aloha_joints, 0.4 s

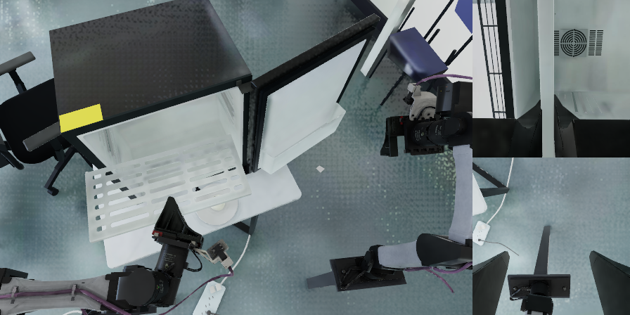R joints -12 85 110 -86 -6 -9, 278 -446 312, 48 0 -88, -2 -100 -1, 87. L joints -93 61 47 24 -74 102, 161 163 378, 95 -32 5, 5 2 -100, 6. Camera -46 41 965, 46 -5 -88, -10 -99 0
[-1.622, 1.071, 0.826, 0.422, -1.296, 1.779, 0.07, -0.202, 1.492, 1.919, -1.506, -0.100, -0.162, 1.00]

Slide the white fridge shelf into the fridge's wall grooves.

[-1.651, 1.217, 0.690, 0.674, -1.257, 1.744, 0.00, -0.202, 1.492, 1.919, -1.506, -0.100, -0.162, 1.00]
